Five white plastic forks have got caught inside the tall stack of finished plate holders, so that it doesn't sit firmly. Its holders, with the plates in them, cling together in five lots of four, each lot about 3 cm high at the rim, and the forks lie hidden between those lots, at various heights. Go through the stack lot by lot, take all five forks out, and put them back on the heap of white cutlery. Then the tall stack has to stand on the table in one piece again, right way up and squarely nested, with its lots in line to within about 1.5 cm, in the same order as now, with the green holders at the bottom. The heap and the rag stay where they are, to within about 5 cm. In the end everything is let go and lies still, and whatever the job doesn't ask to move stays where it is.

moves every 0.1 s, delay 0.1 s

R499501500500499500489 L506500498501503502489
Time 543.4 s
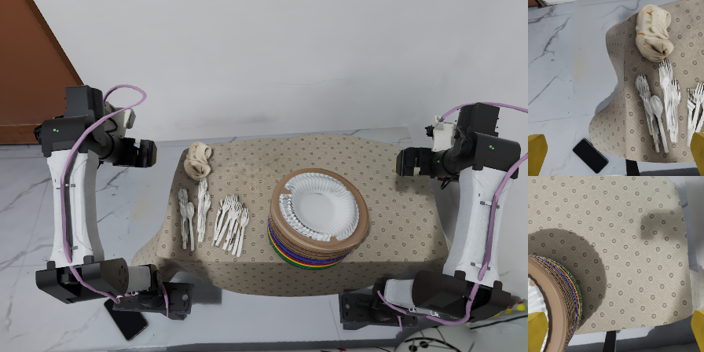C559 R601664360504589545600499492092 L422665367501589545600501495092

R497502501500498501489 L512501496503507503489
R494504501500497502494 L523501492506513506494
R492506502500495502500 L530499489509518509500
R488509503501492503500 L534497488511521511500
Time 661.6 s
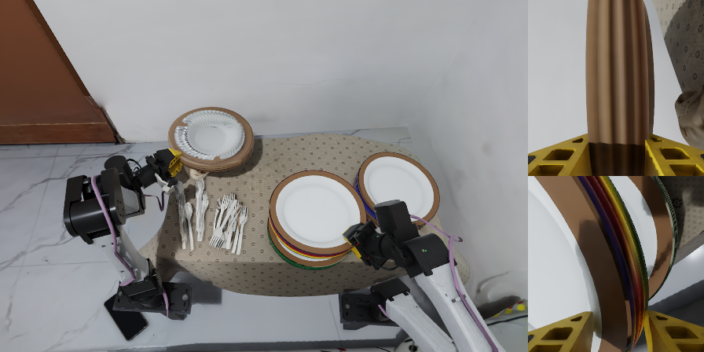C559 R562705326465587535558549435033 L443705395575507565497600494029

hold
R503501503500503500490
R506501507500505500490
R512501514500511501490
R517501520500516501490
R522501525501520501490
R525501527501521501490
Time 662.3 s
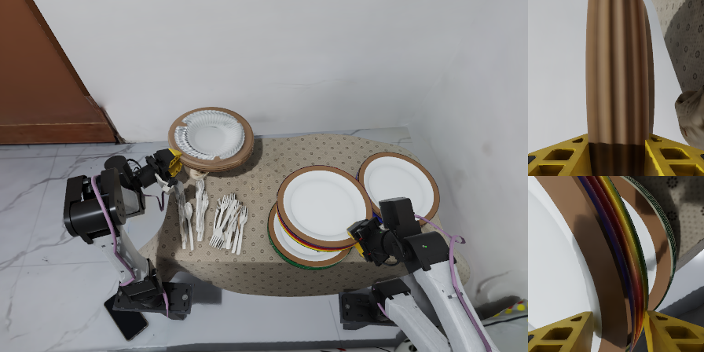C559 R568705332471587539545549426033 L443705395575507565497600494029

R529501527501523501490
R531501527501524501490
R534500526502524500490
R538500525502524500490
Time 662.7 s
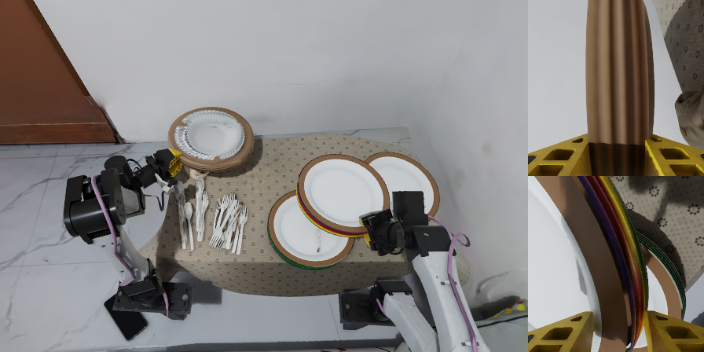C559 R576706338479588543527548416033 L443705395575507565497600494029

R543499524502525500490
R545500522502525499490
R531500515502517499490
R531500513502516499490
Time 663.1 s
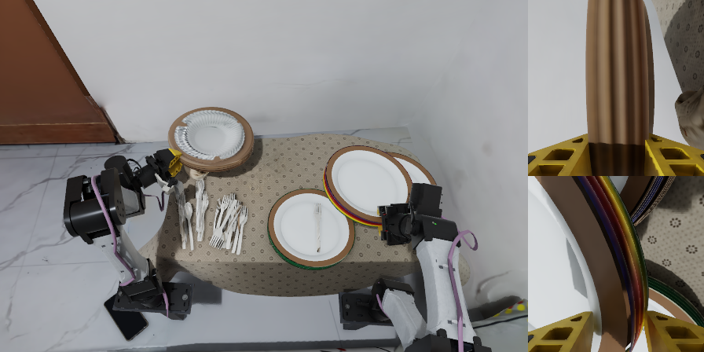C559 R589707344490587548503548412033 L443705395575507565497600494029

R536500514502518499490
R530500511501515499490
R531501512501517498490
R530502511501517498490
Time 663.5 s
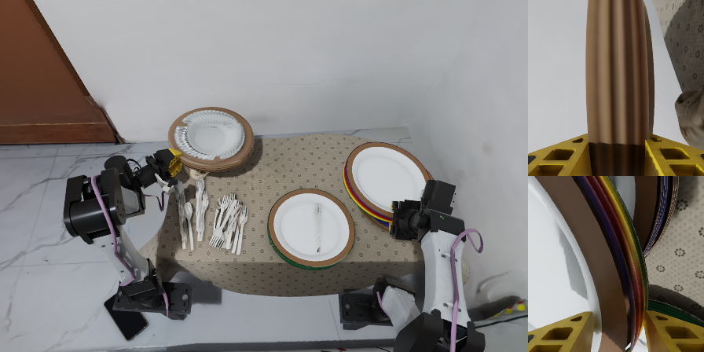C559 R598708348497587549488548413033 L443705395575507565497600494029

R526502509501514499490
R522509506501511498490
R516513504501507497490
R512517503501504498490
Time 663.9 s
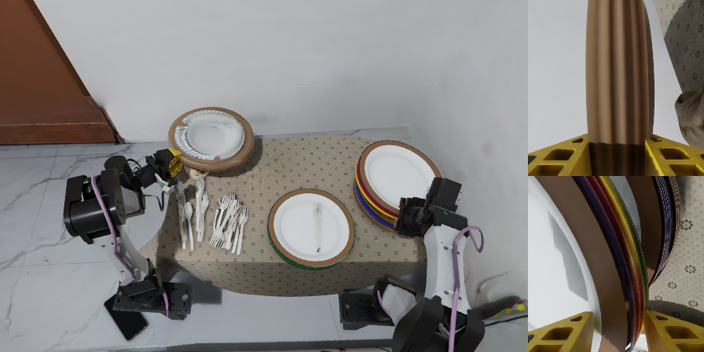C559 R603709351502586551480550416033 L443705395575507565497600494029

R510520499499504498490
R507521495498503499490
R505519495498502499490
R505518496498502498490
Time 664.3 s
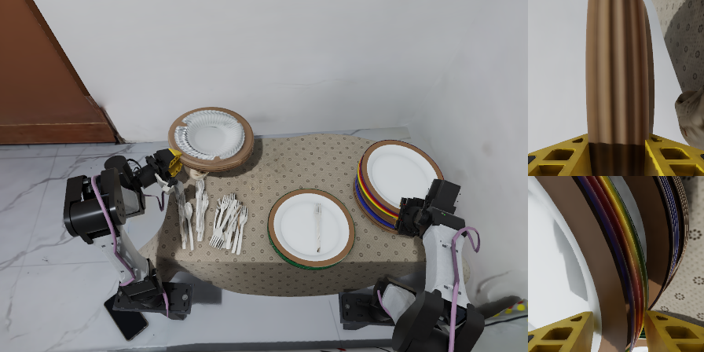C559 R604713351503586551478550416033 L443705395575507565497600494029

R504516496
R504516495
R504517495498502499490
R504518494498502499490
